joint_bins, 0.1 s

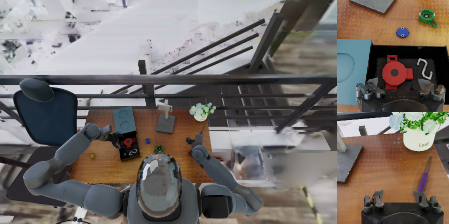R joints -55 48 0 122 81 -37 61, 478 -199 45, 67 3 -74, -4 -100 -7, 65. L joints -23 -15 75 -92 -39 15 52, 447 299 51, 14 -48 -87, -96 -27 -1, 88. Camera -94 -32 1268, 55 1 -84, -1 -100 -1

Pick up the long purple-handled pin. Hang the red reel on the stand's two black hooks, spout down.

132 135 127 125 131 131 145 162 128 128 128 128 128 128 128 219
